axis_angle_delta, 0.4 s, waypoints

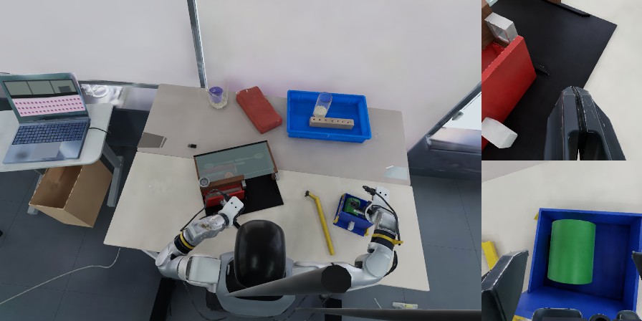R 286 -390 85, 57 6 -82, -21 -95 -22, 80. L 249 46 75, 61 -55 -57, -67 -74 0, 0. Camera -101 41 1093, 48 2 -88, 7 -100 1

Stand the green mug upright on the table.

right position: 0.6 0.2 -0.9; rotation: 0.29 0.42 -0.86 8.5; gripper: 8.0
left position: 0.0 0.0 0.0
